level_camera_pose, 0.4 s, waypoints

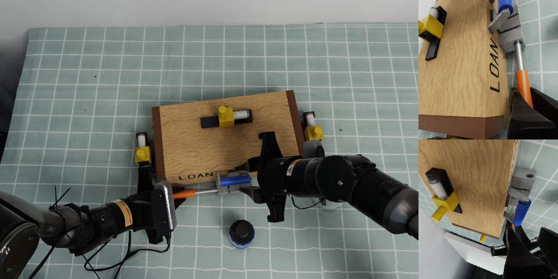R 43 733 226, -53 81 23, 12 34 -93, 29. L -85 828 222, 65 62 44, 10 50 -86, 14. Camera 849, -3 93 38, 100 3 0
R511683307447581523512534407029 L479707306565562544510550414014

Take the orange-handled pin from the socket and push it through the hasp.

R511683307446581523512534407030 L484708306565563544510550414000
